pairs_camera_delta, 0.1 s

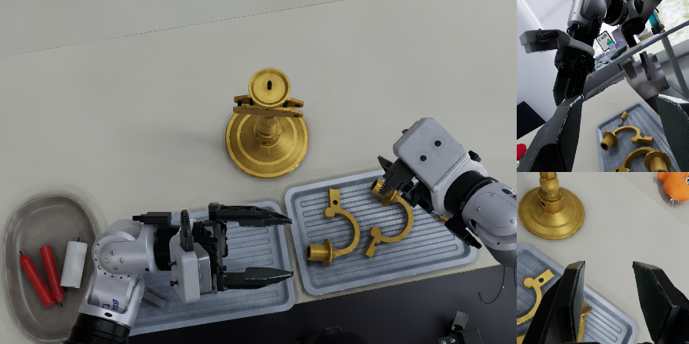R 155 -25 707, -46 -45 77, 68 -73 -2, 36. L 24 80 664, 99 -1 -13, 4 97 25, 54. Camera 822, 0 -23 -97

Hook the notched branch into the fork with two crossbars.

R: position x=+14 y=+10 z=+19 rotation rx=-9.6 ry=+6.7 rz=-4.5 grip=-1 | L: position x=+1 y=+0 z=+0 rotation rx=+0.1 ry=+0.0 rz=+0.1 grip=+1
